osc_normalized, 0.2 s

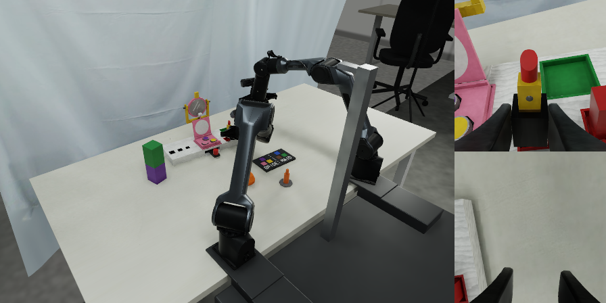R 479 -189 107, 24 -6 -97, -27 -96 -1, 30. L 451 -38 70, 90 0 -43, -9 -98 -18, 24. Camera -481 634 722, 69 -48 -54, -58 -82 0

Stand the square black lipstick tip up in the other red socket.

[-0.001, 0.003, 0.000, 0.006, 0.003, 0.000, 0.39, 0.001, 0.003, -0.016, 0.000, 0.000, 0.000, 0.75]
